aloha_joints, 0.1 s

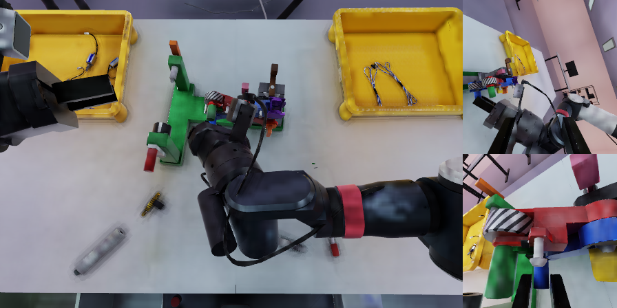R joints -55 -27 81 -102 23 70 37, 352 46 100, 77 30 -56, -6 -85 -53, 16. L joints 3 71 3 -123 143 37 112, 309 158 323, 37 -90 -22, -31 -34 89, 45. Camera 143 3 602, 29 0 -96, 1 -100 0
[0.045, 1.234, 0.053, -2.152, 2.489, 0.648, 1.959, 0.99, -0.967, -0.465, 1.408, -1.786, 0.395, 1.220, 0.648, 0.35]

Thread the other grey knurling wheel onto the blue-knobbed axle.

[0.045, 1.234, 0.053, -2.152, 2.489, 0.648, 1.959, 1.00, -0.965, -0.461, 1.411, -1.774, 0.400, 1.212, 0.654, 0.00]
